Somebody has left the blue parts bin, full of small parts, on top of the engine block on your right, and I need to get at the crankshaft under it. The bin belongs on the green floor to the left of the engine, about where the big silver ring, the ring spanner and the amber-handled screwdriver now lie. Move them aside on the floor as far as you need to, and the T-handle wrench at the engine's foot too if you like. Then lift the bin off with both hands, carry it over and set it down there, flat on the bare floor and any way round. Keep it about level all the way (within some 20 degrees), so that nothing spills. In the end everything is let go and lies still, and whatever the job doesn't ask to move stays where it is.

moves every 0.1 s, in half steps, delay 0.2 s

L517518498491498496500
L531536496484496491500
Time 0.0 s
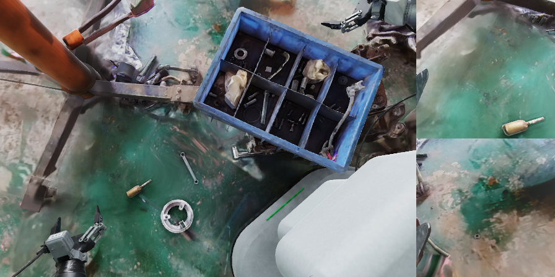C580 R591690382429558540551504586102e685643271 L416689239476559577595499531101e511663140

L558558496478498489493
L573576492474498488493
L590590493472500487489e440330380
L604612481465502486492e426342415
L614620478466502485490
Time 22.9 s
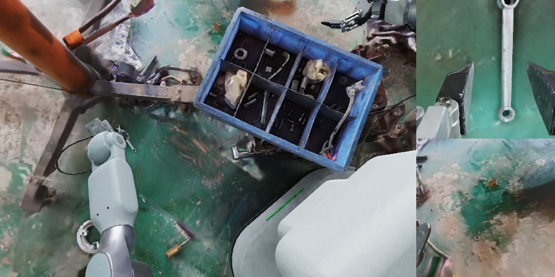C580 R591690382429558540551503586102e686641272 L419757299479594527584503555039e456644202

L574390491496566505500
Re516470509 L584396491496568505500e457368488
Re516464512 L582392491496568505500
R501504498 L575394486496566505500
L576394489498566503500
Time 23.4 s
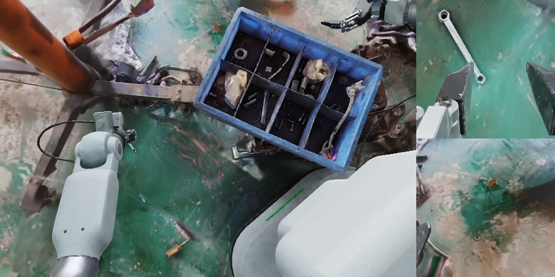C580 R591690382429558540551503586102e688638273 L438729297495594533600505500039e444616194

L577394487498566503500
Re511474508 L576394489498566503500e497408500
Re513470510 L576392489498566503500e501406508
L571392488496566505500
R510482487500500497500 L573394489496564505500
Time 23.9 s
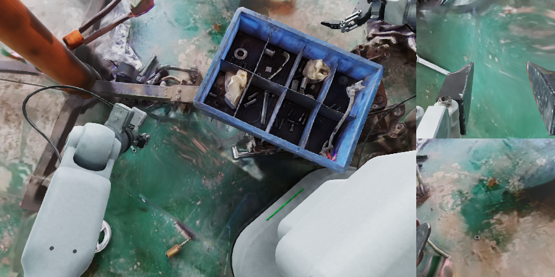C580 R591690382429558539551504586102e689634273 L457704293512595528582506443039e442594192

R519466474498498493500 L573394489498564506500
R528442453496496489500e526442472 L573396489499566504500
R535426439494496485500e530426463 L573398492499566504500
R539416427493492482500 L574410501498564506500
R541410421493492482500 L580420510499564504500
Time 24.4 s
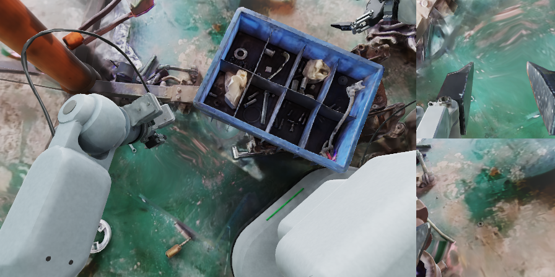C580 R598681374434565536550503586102e693625267 L476678288523596514536505407039e444577198

R535422406494494481490e520410440 L586438522498566503508e517472575
R522436394494492478490e519360437 L588450533498566506508e521476593
R508470386491490478471 L588470543498560503514
R497490390494492481476 L584482548499556502510
R489500414494494488475e494414458 L562494541499542502511
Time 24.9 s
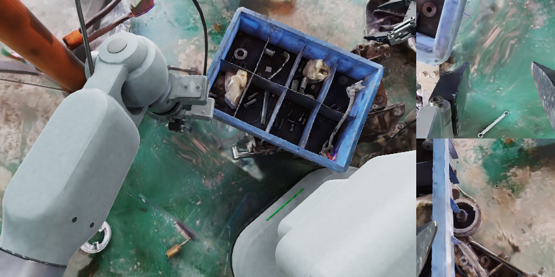C580 R607664350444578528546501589086e697605253 L498663293523597498478503402049e449568214

R485504436494494491487e492434477 L545498534500528503506e537476565
R491504468496496495493 L520500520500512503500e523478532
R491502486 L504498508
R492500497 L498498503
R492500497
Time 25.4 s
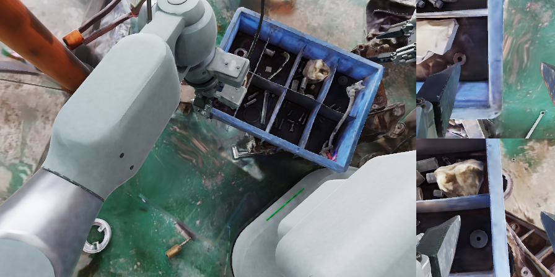C580 R607664337449583524544500590062e696591245 L508663299521597492457502410059e456564229

R492500497
R492502497
R493500500
R496500499
hold
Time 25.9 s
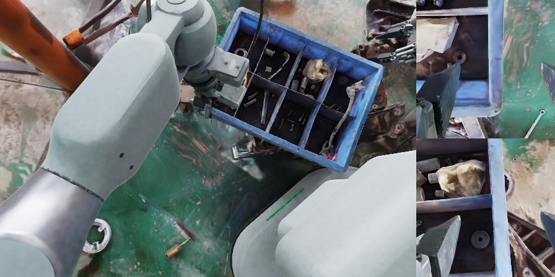C580 R606664337449583524544501590062e696590246 L508663299520598492457502410059e456564230

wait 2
R499524504502498501491 L500524500500500500493
R497550508502498501491 L500550503500498500493
R500566503498500499492 L501568496498498499492
R500566500 L502568494
R501560498 L502562494
